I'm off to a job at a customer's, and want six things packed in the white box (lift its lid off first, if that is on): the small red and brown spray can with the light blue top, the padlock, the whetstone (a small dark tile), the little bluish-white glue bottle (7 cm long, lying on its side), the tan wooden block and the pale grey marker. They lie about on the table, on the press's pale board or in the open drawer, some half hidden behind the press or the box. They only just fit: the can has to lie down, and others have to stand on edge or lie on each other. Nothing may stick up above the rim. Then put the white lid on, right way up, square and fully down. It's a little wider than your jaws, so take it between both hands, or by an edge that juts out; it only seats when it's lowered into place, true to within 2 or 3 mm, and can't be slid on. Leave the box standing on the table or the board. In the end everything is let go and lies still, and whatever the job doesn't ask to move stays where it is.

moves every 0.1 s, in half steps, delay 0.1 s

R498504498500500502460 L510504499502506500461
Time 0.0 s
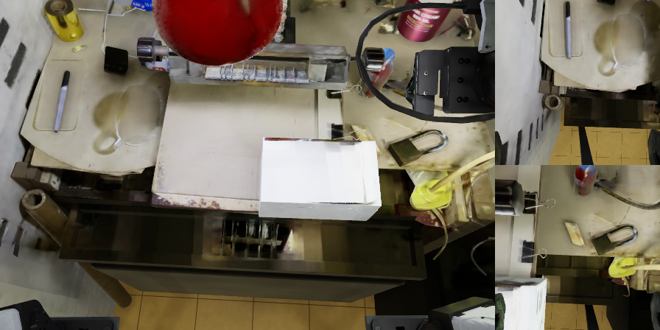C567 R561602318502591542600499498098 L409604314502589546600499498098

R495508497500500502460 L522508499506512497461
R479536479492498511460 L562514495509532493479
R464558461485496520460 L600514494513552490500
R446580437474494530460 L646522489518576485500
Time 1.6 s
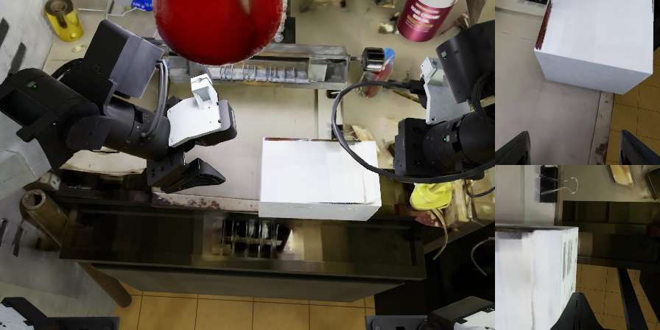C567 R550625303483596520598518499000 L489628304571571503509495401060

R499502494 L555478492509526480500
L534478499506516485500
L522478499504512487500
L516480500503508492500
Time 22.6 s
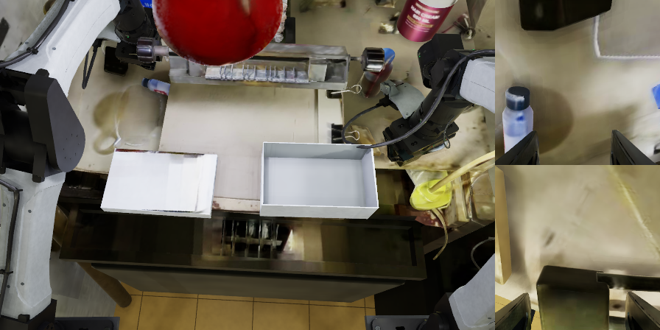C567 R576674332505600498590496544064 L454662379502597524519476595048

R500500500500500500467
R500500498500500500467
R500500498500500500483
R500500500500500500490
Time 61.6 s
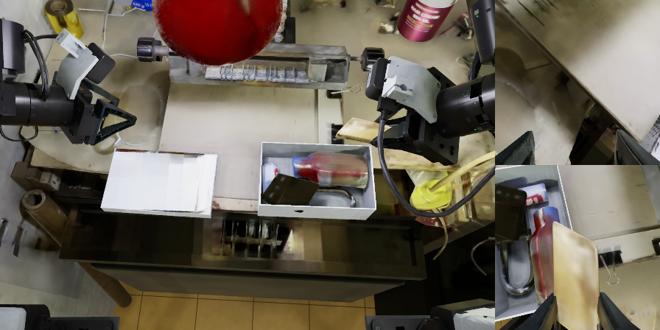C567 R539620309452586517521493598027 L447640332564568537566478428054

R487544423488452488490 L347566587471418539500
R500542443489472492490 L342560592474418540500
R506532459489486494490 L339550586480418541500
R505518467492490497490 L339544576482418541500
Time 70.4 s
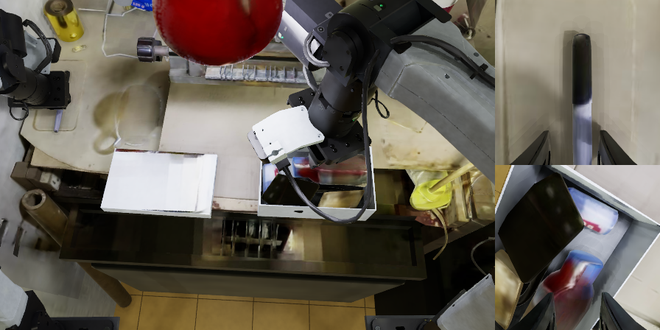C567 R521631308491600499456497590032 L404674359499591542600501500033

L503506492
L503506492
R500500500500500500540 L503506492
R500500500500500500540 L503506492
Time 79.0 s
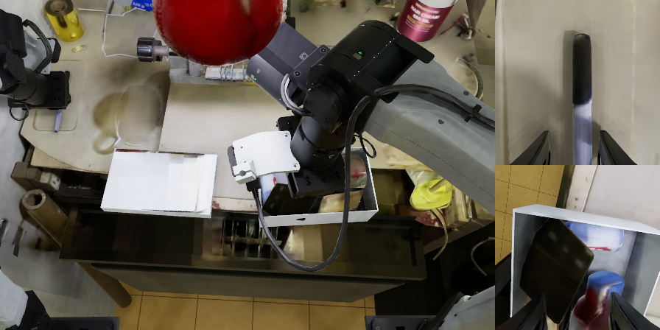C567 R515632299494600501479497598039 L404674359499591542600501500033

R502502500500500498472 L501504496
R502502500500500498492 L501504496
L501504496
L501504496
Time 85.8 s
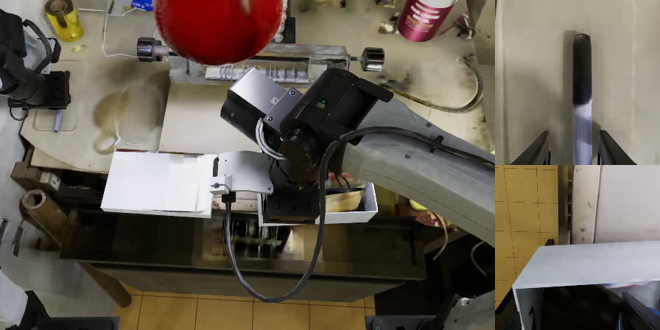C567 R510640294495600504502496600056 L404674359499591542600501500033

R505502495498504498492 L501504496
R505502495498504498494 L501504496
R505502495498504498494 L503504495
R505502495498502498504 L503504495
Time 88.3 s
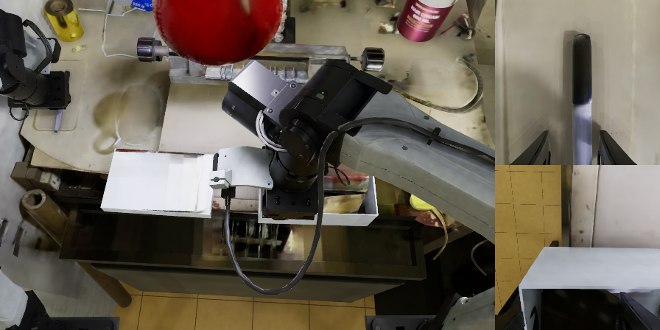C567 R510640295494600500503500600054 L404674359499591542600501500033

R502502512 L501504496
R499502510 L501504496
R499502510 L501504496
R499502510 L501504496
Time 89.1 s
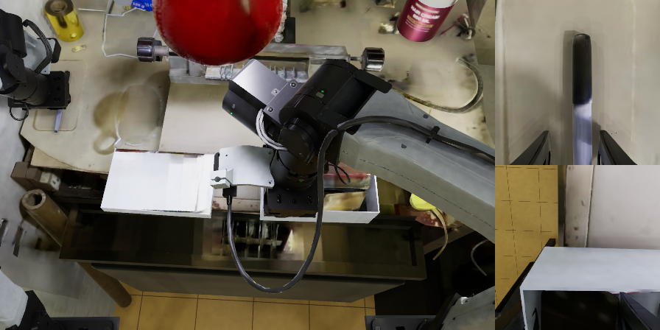C567 R510640296496600502501498600054 L404674359499591542600501500033

R496500503 L501504496
R496500503 L501504496
R496500503 L501504496
L501504496
R498500500500502502514 L501504496498500498474
R498500500500502502513 L503504495498500498474
R498500498500500502509 L504504497498502498487
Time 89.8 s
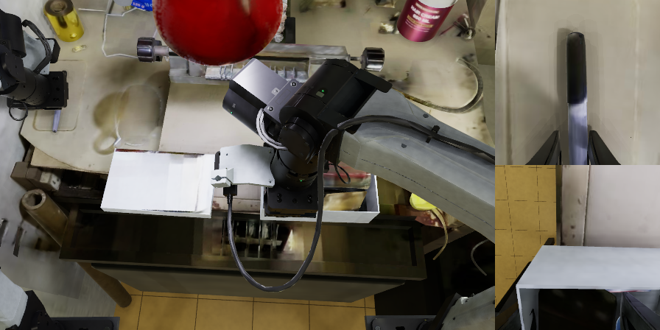C567 R511640297496600503503497600062 L403674359498591542600501501015

R490498489 L508502499
R490500489 L508504499
R492498489 L508504499
R495488491499498508500 L508494499498502498504
R495476491500498514500 L508484499
R497458492508498527500 L515454494498504498500
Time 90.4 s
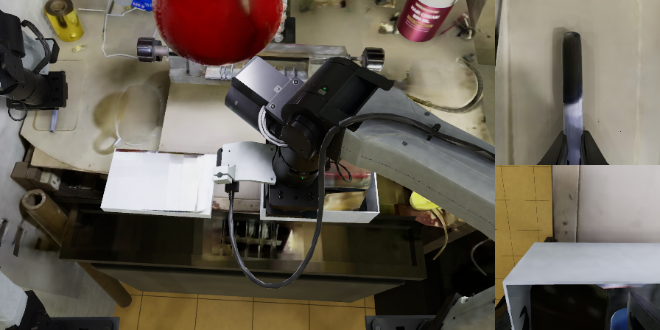C567 R511640297497600504504497600067 L403674359499591541600501501011

R497440490516496538500 L523424489498506500500
R497434490515498546500 L544384471501512506500
R491434493513498549500 L561342461505516509500
R487448494511498547500 L570314455516520514500
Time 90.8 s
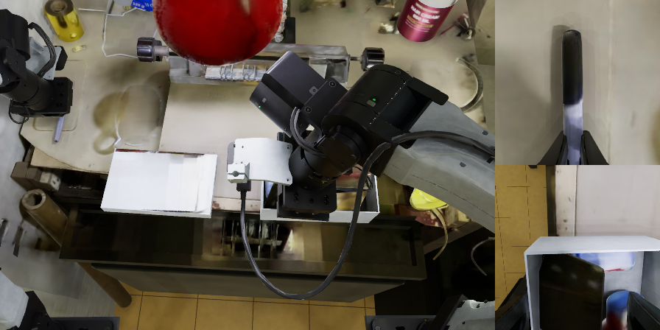C567 R512634297483598511506489599067 L410671350503596529600498496011

R483456492511496545500 L570304451525522517500
R506456497507510533500 L566320442527524520500
R527450502501524522500 L564344428525524521500
R574460509498554516500 L565366420526528523500
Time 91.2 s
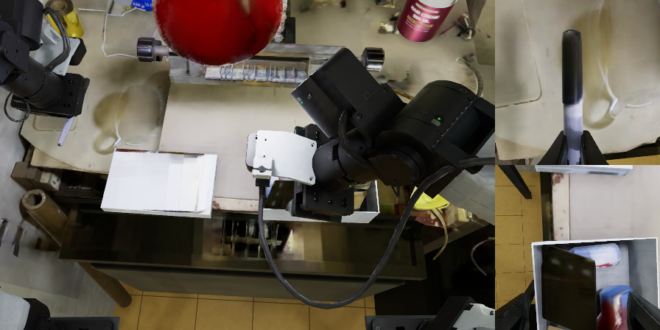C567 R514628297468593518511485598067 L425649337506596528598500481010

R616476507494580515500 L567378416527532522500
R658484503495608519500 L573384421535540521500
R676484503495626523500 L582388427541546518500
R668476504502628526500 L596398440549554515500
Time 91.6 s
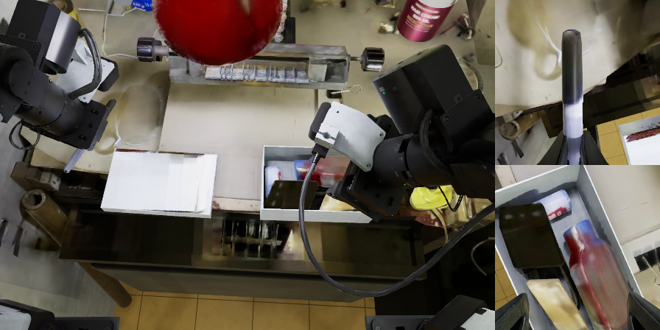C567 R537624301473590534560488579067 L442636316505596529589508455010

R654472504506624525500 L610406452552562513500
R621480499505600521500 L620418460552568511500
R596488496505582518500 L627424469550570507500
R564496495502556514500 L634428477545568502500
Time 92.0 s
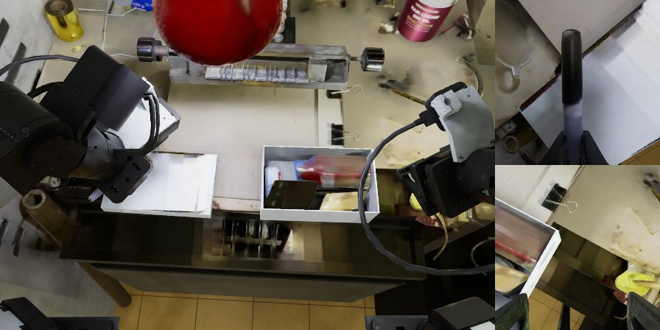C567 R558620302486586550593493537067 L458632303510594533567518428010

R540498494501540510500 L645428481542566498500
R518498495501522506500 L661422495535562491500
R507498495501512504500 L672416501528560484500
R503498495501506504500 L680416512519554475500
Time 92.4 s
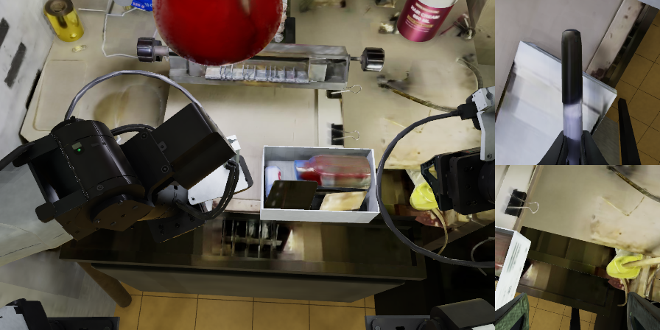C567 R565620302494585552598497517067 L482631292517594530528525407010

R501498496 L684422512510552472500
R501496496 L680436512504548469500
R499496496 L675446511501546467500
R499498496 L645456511501540465500
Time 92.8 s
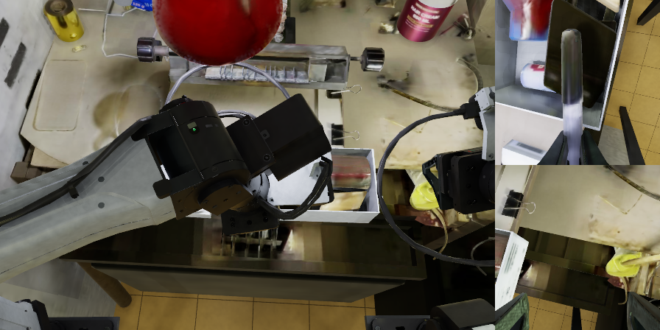C567 R566620302494585552599497516067 L504631292524595520509518402010

R497498496 L621458515503532465500
L587454518507522467500
L576454521511516466500
L562454523514510468500
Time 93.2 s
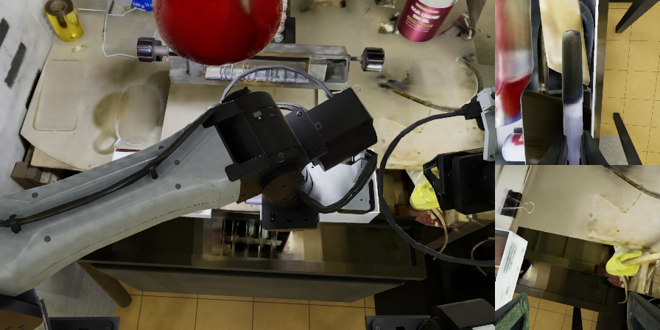C567 R566620302494585552599497515067 L515634291528596509496511401011

L558452522514508468500
L556452522514506470500
L554452523514506470500
L552452525514504470500
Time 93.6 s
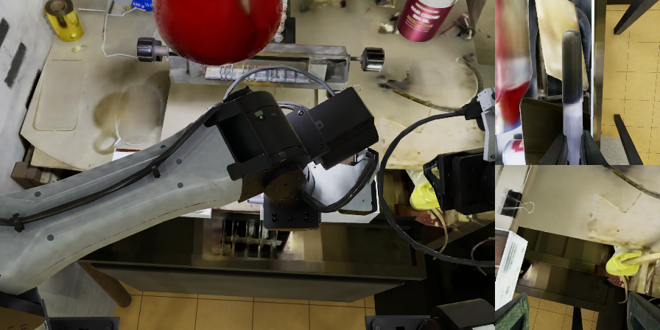C567 R566620302494585552599497515067 L516634291529595509494511401010

L552452523514504470500
L548454523514504472500
L538456523515502478500
L527460520514500482500
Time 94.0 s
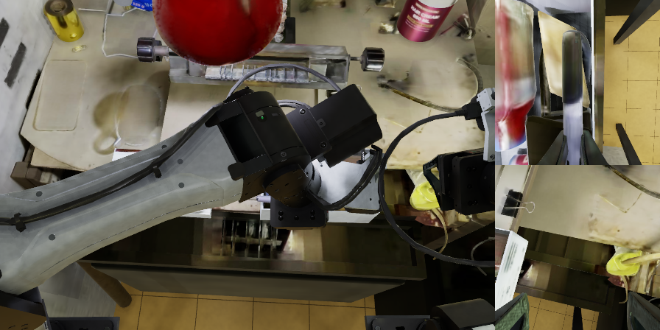C567 R566620302494585552599498515067 L520633292535593508493512401011

L518466516510498486500
L508478511507498493500
L499484508506498497500
L497488505
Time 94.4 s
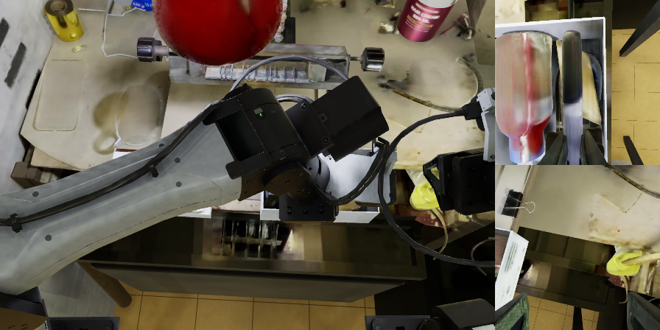C567 R566620302494585552599498515067 L523630294541590511493515401011

L494492503
L494492501
L496492501
L496492499
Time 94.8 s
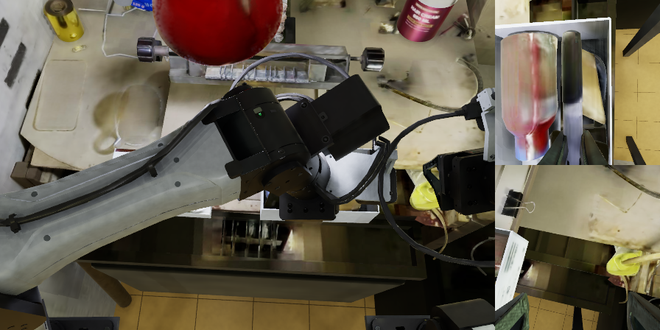C567 R566620302494585552599498515067 L523630294541590513494517402010

L496494499
L496498499
L497502496
L497504496
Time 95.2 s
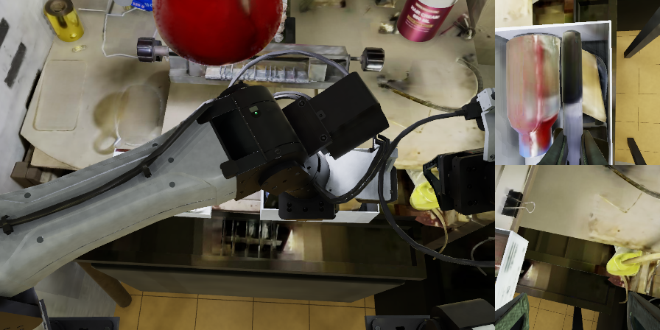C567 R566620302494585552599498515067 L523629294542590514494518402010

L498504498
L498504500
hold
hold
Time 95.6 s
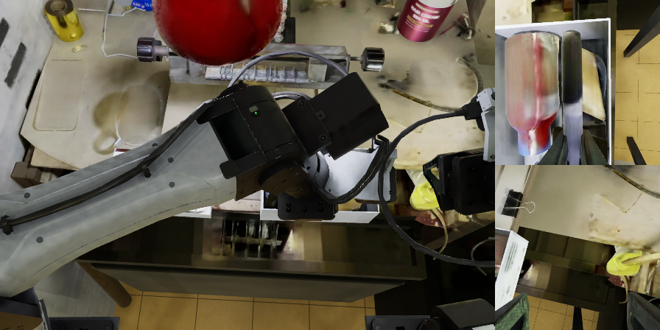C567 R566620302494585552599498515067 L523629294541590513494517402010

hold
L504508499
L506514501
L506530501
L504546501498502500500
L502550502
L504540499
L510518501
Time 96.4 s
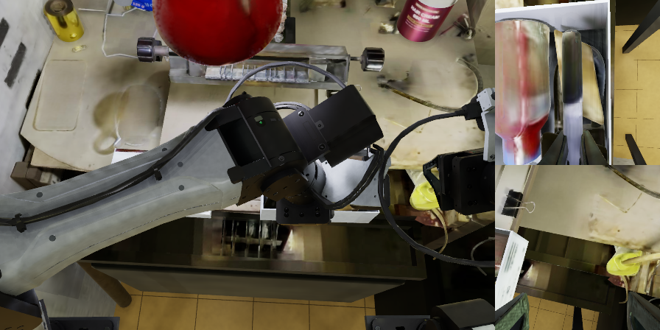C567 R566620302494585552599498515067 L522634294539591512493516402010

L510508501
L506506499
L504508497
L502508498
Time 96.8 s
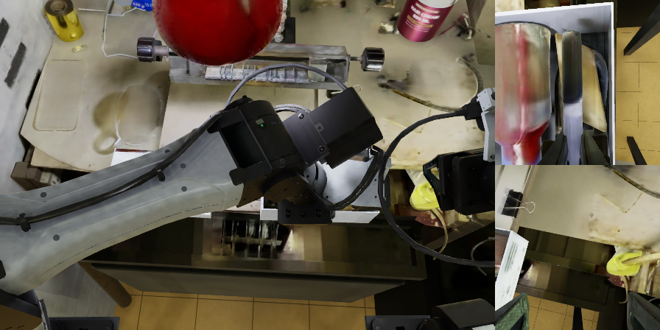C567 R566620302494585552599498515067 L523635294541590513493517402010

L501508496
L501506496
L501506496
L502506498
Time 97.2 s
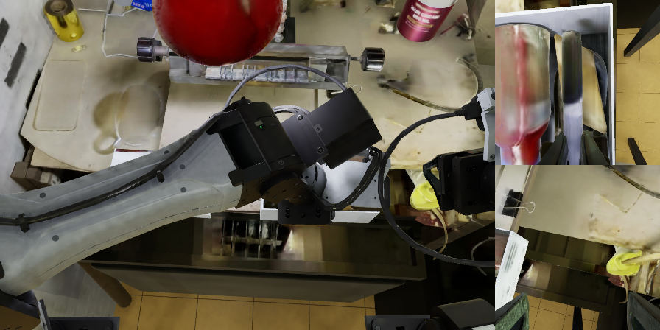C567 R566620302494585552599498515067 L523635294542590513493517402010

L500506498
L500506498
L500506498
L500506498
L500506500
L500504500
L500504500
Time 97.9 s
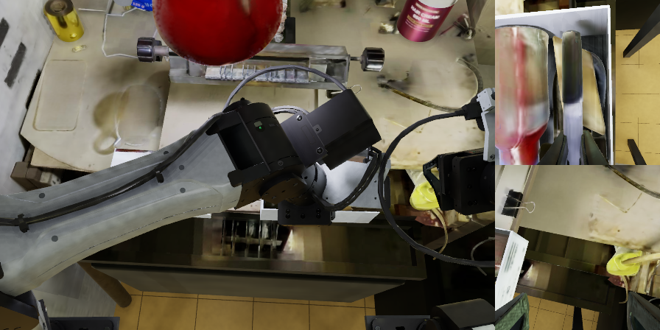C567 R566620302494585552599498515067 L524635294542590512493517402010

L498504500
L498504500
L498504500
L498504502500500502514
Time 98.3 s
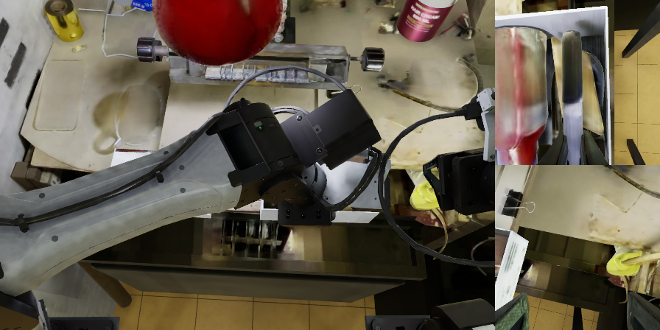C567 R566620302494585552599498515067 L524635294542590512492517402011

L498504502500500502505
L498504500
L498504502500500502495
L498504500
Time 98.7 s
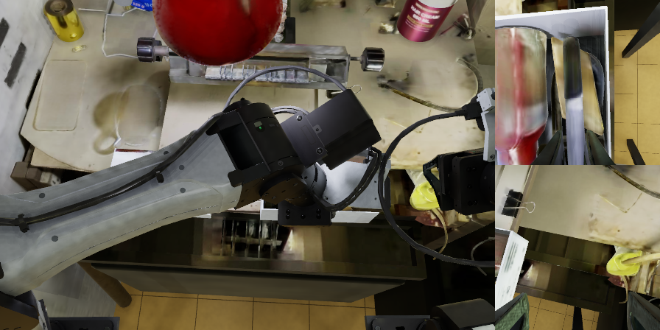C567 R566620302494585552599498515067 L524635294542590512492517402016

hold
L498504502
L494494501
L490482499
L481460497
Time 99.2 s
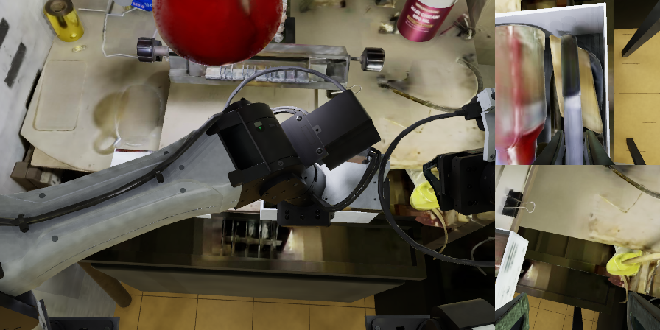C567 R566620302494585552599498515067 L523636294541590511492516402015

L475438494
L462414487510496499500
L449400481518494499500
L415420468544486508500
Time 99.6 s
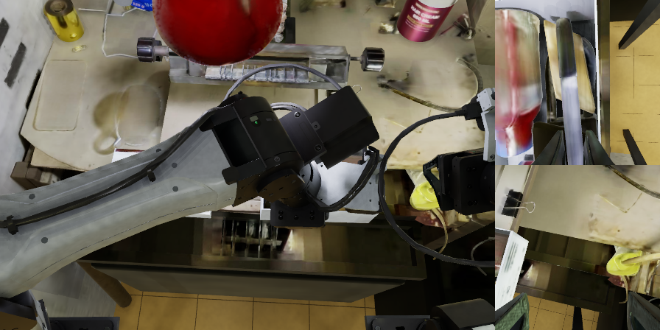C567 R566620302494585552599498515067 L519632292537592511492516402015

L391444457565478513500
L359490460587468518500
L346514484604458517500
L343528517615454514500
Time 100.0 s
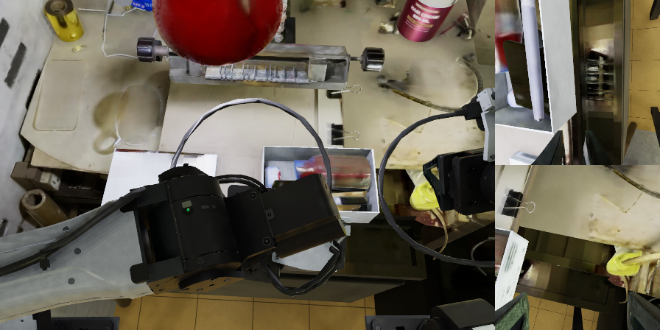C567 R566620302494585552599498515067 L501630281526589538489542410015

L351524530619456509500
L359516533615464499500
L366508525610472492500
L400488523592484483500
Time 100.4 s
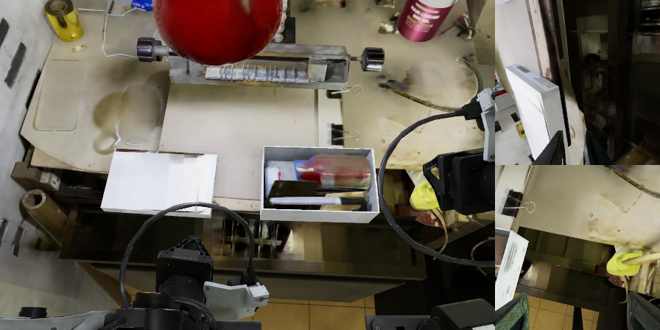C567 R566620302494585552599498515067 L475643279506560580486580441015

L432474520578496479500
L460468520555502476500
L470468516537504478500
L484468512524504482500
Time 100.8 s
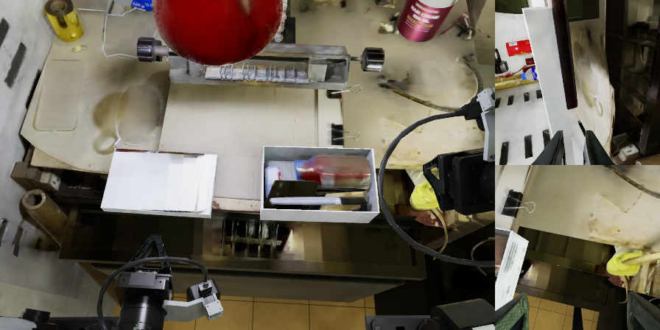C567 R566620302494585552599498515067 L462645281504531595489595469015

L495470507516504488500
L501472504513504490500
L501476504511504492500
L499476504509504495500
